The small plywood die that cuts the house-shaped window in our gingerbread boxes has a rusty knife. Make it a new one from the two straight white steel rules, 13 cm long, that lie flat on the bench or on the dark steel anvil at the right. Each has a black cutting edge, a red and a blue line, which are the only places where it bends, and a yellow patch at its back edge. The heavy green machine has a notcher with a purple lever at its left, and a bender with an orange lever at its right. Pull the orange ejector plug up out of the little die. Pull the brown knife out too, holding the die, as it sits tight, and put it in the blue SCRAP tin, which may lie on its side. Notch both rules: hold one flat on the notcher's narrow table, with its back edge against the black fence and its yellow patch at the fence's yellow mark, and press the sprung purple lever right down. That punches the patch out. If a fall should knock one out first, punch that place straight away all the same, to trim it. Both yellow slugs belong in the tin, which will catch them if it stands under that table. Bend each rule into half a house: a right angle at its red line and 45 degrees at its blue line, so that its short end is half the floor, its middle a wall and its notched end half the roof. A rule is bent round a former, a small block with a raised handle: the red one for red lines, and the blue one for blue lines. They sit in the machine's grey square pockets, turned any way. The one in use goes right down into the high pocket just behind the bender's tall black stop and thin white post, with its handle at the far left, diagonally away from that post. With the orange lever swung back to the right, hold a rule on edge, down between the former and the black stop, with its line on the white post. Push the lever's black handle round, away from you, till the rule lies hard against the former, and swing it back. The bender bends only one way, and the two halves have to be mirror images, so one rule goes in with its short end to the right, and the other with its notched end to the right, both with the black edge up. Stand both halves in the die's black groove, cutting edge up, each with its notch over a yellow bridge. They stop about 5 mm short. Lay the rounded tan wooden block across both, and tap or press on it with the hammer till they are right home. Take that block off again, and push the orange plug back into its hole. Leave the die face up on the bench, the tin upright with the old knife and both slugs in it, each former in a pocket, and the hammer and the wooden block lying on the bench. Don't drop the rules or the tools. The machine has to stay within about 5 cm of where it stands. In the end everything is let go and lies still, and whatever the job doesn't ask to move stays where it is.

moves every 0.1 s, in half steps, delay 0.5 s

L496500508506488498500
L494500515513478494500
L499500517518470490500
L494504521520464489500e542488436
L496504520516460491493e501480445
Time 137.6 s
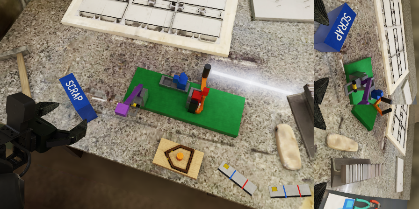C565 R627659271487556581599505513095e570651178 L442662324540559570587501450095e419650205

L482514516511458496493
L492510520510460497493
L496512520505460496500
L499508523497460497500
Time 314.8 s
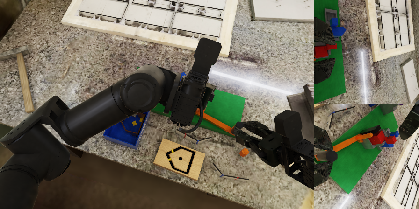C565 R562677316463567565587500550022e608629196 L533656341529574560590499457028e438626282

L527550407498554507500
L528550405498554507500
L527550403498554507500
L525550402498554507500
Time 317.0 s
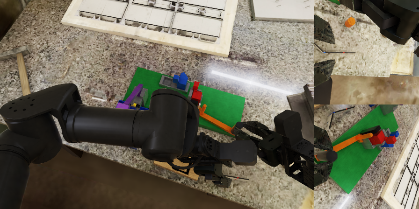C565 R562677316463567565587500550022e608629196 L553682280557582491484500401034e439616289

L505524496500500500494
L513544494500502500494
L507556489499502503495
L502552493
L498532494
L498514494
L501504496498500501472
L499504496498500501472
L499504498498500501480
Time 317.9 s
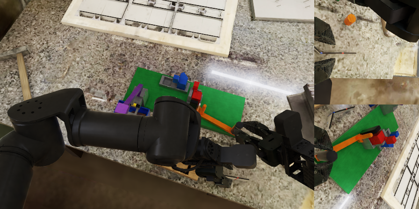C565 R562677316463567565587500550022e608629196 L555689280557582491483501401029e441618288

L499504498
L499504498
L499504498
L499504498
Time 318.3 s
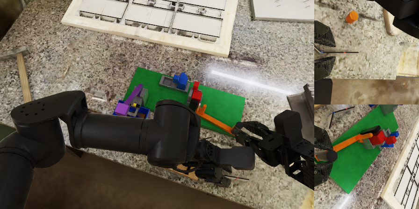C565 R562677316463567565587500550022e608629196 L555692280557582491483501401012e441619287

L499504498
L497504499
L497504499
L497504499
L497504499
L497504499
L497502499
L497502499
L497504499
L497502499
L497502499
L497504499
L496476499
L494448500
L486408509504502505497
L475384519507504508497
L470372524509506510497
L466374526508508512497e520428529
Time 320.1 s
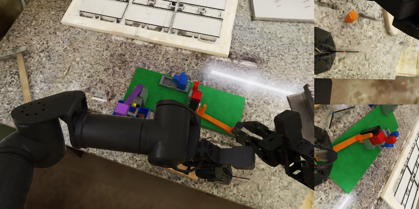C565 R562677316463567565587500550022e608629196 L555691279556582490483499401004e441618288

L467392540509506514497
L469410552508506512497
L465438572509506514497e488392523
L458454591509504516497e478382518
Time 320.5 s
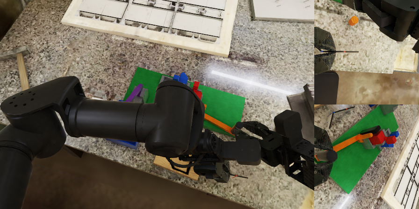C565 R562677316463567565587500550022e608629196 L549676279550586489481498402004e442611291

L451476615510504518497
L450488626510504518497
L452498629511504520497
L461500631509504520497
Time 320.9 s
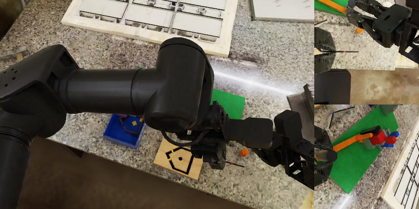C565 R562677316463567565587500550022e608629196 L541658286540591489476498403004e444596296

L482508613507504516497
L498512597506502513497
L512520576504502511497
L520522567506502511497
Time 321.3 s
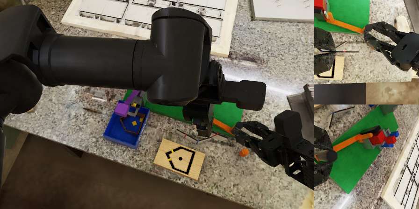C565 R562677316463567565587500550022e608629196 L533654306528596491472499404004e442578298

L517526539504502507497
L508530518e521532500
L502520506e503526501
L505508496
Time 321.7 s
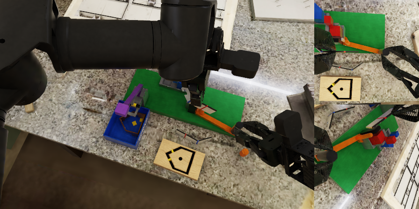C565 R562677316463567565587500550022e608629196 L530657327518598494469500405004e449572297

L504496499
L504494501
L503494501
L503494501
